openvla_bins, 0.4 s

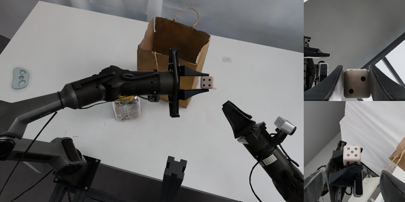R 184 16 640, -62 -78 9, 26 -9 96, 66. L 122 -45 658, 97 -3 24, -1 -100 -9, 29. Camera 909, 1 -51 -86

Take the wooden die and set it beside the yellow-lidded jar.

120 115 129 129 127 130 166 128 128 128 128 128 128 0
